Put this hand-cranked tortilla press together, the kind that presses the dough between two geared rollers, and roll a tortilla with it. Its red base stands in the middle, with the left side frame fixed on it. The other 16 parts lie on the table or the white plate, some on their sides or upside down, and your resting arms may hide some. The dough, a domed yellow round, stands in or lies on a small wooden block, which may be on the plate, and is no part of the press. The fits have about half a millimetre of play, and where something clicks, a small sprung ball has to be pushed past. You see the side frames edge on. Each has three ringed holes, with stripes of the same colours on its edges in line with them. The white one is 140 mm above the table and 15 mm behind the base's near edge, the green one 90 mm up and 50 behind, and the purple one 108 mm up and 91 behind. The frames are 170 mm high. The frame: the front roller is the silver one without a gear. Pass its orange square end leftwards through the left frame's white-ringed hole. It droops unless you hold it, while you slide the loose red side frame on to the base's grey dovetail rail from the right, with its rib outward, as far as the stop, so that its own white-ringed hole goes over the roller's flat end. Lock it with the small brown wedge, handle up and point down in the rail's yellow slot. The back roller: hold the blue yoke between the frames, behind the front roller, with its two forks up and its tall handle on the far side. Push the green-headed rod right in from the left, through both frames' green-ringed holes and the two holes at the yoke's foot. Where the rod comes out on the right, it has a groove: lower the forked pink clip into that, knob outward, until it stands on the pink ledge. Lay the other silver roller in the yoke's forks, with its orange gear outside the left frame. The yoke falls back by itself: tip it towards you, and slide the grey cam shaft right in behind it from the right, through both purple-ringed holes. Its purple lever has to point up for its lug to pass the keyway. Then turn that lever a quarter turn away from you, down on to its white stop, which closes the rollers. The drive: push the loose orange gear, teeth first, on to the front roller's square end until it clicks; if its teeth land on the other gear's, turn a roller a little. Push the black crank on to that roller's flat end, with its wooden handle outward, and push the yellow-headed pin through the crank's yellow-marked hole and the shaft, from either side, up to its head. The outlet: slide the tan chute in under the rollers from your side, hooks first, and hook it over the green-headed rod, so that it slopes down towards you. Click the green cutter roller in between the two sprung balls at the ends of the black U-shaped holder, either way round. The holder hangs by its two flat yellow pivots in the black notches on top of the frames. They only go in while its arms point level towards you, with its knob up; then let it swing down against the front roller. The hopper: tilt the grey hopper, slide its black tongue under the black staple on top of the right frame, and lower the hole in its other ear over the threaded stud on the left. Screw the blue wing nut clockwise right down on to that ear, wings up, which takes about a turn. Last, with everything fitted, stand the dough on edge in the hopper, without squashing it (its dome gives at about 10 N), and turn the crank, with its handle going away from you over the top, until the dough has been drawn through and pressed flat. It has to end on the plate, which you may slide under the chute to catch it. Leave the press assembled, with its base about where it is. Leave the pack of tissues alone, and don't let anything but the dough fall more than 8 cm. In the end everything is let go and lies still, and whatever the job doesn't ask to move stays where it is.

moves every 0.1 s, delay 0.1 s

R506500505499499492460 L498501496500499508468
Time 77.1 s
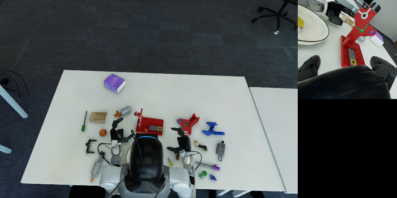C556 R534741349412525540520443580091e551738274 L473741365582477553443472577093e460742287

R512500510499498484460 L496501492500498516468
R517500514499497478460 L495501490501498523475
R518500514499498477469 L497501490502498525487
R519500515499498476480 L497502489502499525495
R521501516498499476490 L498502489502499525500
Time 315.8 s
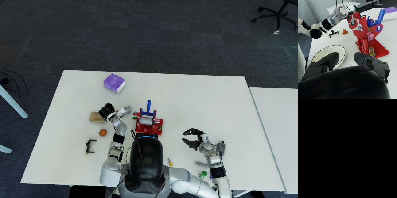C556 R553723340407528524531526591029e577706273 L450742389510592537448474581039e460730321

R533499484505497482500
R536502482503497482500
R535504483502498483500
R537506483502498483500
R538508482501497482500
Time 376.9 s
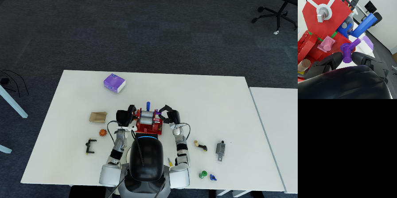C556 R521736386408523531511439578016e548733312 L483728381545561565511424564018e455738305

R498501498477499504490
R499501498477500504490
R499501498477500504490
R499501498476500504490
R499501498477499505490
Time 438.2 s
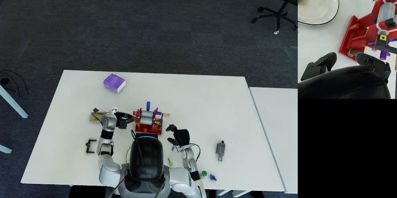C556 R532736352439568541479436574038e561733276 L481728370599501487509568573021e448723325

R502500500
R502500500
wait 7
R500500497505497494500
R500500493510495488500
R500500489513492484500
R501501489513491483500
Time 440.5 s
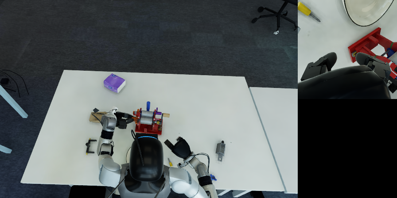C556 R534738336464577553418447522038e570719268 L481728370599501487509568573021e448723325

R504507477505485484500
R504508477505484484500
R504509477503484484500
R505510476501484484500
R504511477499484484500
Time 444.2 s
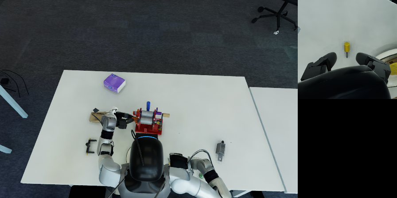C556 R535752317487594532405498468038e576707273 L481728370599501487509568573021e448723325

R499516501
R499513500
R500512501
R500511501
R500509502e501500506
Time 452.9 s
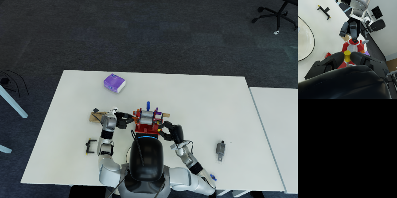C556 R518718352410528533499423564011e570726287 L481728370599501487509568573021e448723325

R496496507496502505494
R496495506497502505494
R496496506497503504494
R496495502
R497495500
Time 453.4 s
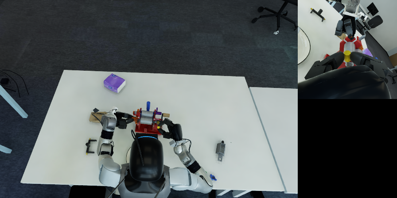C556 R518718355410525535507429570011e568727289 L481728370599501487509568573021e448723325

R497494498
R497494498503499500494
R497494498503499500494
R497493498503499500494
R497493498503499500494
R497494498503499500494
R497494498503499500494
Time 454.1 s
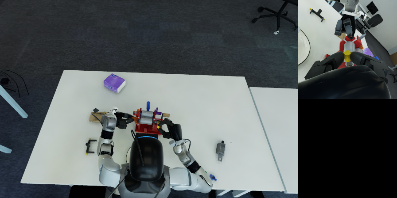C556 R518718355410525535508430571011e568728289 L481728370599501487509568573021e448723325

R497494498503499500494
R497494498503499500494
R497494498503499500494
R497494499503499500494
R498495499503499500494
R498497499
R499497499
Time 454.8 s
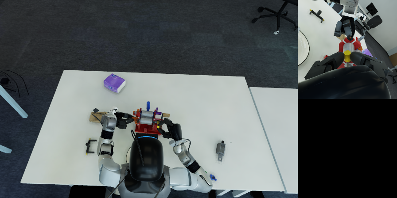C556 R517717355409524535508429570011e568728289 L481728370599501487509568573021e448723325

R499498499
R499498500
R499498499
R499498499
R499498499
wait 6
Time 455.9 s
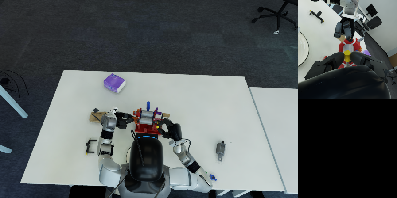C556 R517717355409524535507428569011e568728289 L481728370599501487509568573021e448723325

hold
hold
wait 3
R501501503499500500494
R501503505497501501494
R502504507496502501494
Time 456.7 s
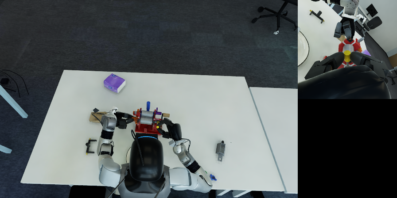C556 R517717355409524534507428569011e568728289 L481728370599501487509568573021e448723325

R502506508494502502494
R502506507496501501494
R501506505497500501494
R501506504
R501505504
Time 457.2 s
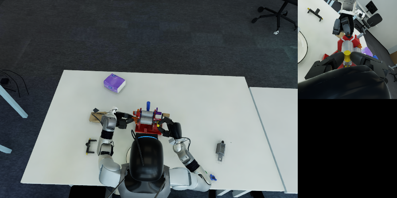C556 R517719358410525535509431571011e567729291 L481728370599501487509568573021e448723325

R501504504
R500504505
R500504505
R500505505
R500505504
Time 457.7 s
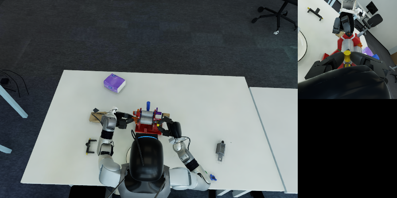C556 R517720359410525535509431572011e566729292 L481728370599501487509568573021e448723325

R500505504
R500504502
R501502502
hold
hold
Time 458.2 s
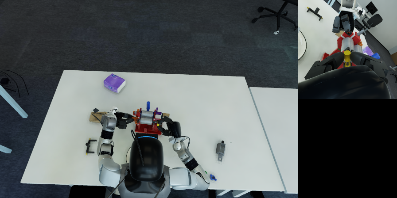C556 R517721360409524535509431572011e566729292 L481728370599501487509568573021e448723325

hold
hold
R501503502
R501504502
R501504503
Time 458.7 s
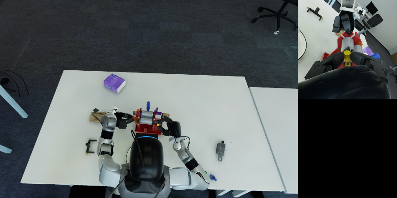C556 R518721360409524534509431572011e566729292 L481728370599501487509568573021e448723325

R501505504
R501505505
R501505505
R501504505
R500504504
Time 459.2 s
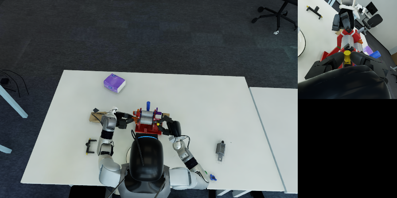C556 R518723362409524534509432573011e565730293 L481728370599501487509568573021e448723325

R500505504500501500494
R500505503
R500503502
R501502501
R501502501
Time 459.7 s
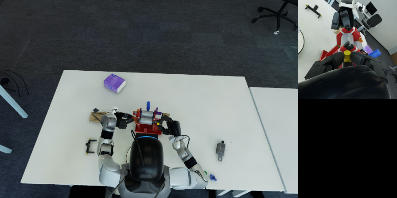C556 R518724363409523535510431572011e565730294 L481728370599501487509568573021e448723325

R501502501
R501502501
R501502501
R501502501
R501502501
R500502501
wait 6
R501502500500500500529
R501501500500500500529
R500501500500500500522
R498496498502499501514
R498496498502499501510
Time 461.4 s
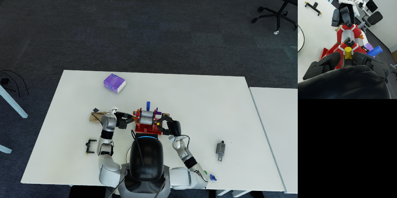C556 R518725364410525536510432573025e565730294 L481728370599501487509568573021e448723325

R498495498502499501508
R499495498501499501507
R499495498501499501506
R499495498502499501505
R499495498502499502505
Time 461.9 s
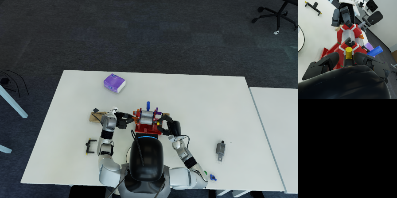C556 R518725364410526536510433573028e564731294 L481728370599501487509568573021e448723325

R499495498502499502505
R499495498502499501505
R499495498502499501505
R499495498502499501505
R499495498502499501505
R499495498502499501505
R499495498502499501505
R499496499
R500497500
hold
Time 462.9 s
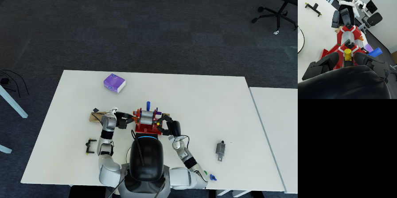C556 R518725363410524535510432572029e565730294 L481728370599501487509568573021e448723325

hold
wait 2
R505495498
R510491497
R517483493
R522477491
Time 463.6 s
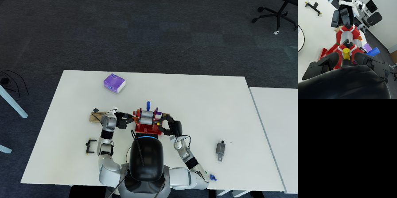C556 R521722362410525536509431572029e567728292 L481728370599501487509568573021e448723325

R524476491493498501521
R523477493486497500521
R526480494480498499517
R530481493478499499512
R535483491478501499509
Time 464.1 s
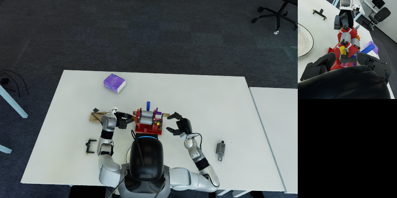C556 R533714359410535528505447584043e574718288 L481728370599501487509568573021e448723325

R537483490479502499507
R529486492486502499506
R530490490488503500505 L500500500500500500526
R534494487487505499505 L500500500500500500526
R536494486487506498500 L500500500500500500522
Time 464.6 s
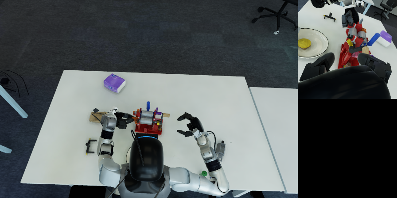C556 R546711353412543519506471595045e578708281 L481728370599501487509568573027e448723325

R535495483489506498500 L500500500500500500514
R534500479491507498500 L500500500500500500510
R536505475490508498500 L500500500500500500508
R527501484494507497500 L500500500500500500506
R526503482495507498500 L500500500500500500506
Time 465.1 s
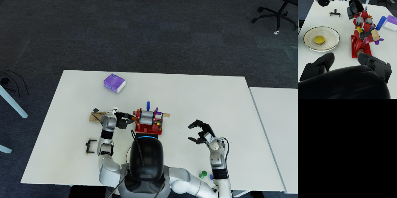C556 R559713342414548518514487598046e576706271 L481728370599501487509568573036e448723325

R526508478495508498500 L500500500500500500505
R531513472493509498500 L500500500500500500505
R523508481496506498500 L500500500500500500505
R522508480497506498500 L500500500500500500505
R523512475496508499500 L500500500500500500505
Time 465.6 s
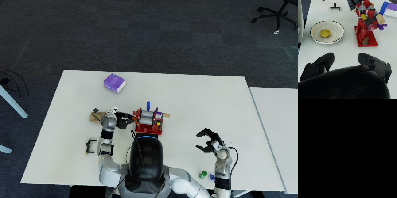C556 R566716334416550522521492598046e573708264 L481728370599501487509568573036e448723325

R527515469495509498500 L500500500500500500505
R521510477497507498500 L500500500500500500505
R521511477497507498500 L496500500500500500505
R523513473497508499500 L492500501e500500500
R527516467496510500500 L488500501e499499500
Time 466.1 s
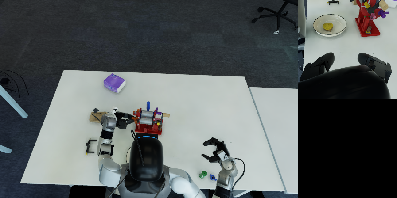C556 R575722323420552529532497595046e567710256 L480727370599500486510568573037e447722325

R520511476497507499500 L489501502
R520511475497508500500 L483501503
R522513471497510500500 L477501503
R526516465497513500500 L472501504
R520512474498509500500 L480500502
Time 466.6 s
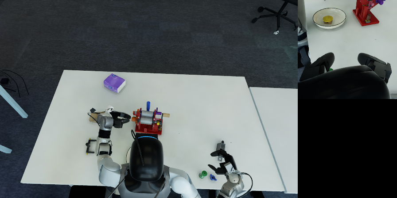C556 R583728311424552538543499590046e561712252 L472728372599502488508568573037e445721325

R520512473498511500500 L485500502502503504540
R521514470499514501500 L487500502505505509540
R522515467499516502500 L487500503506505511540
R516515473499518503500 L487502504507506514532
R510515479500520503500 L485502505508507517523
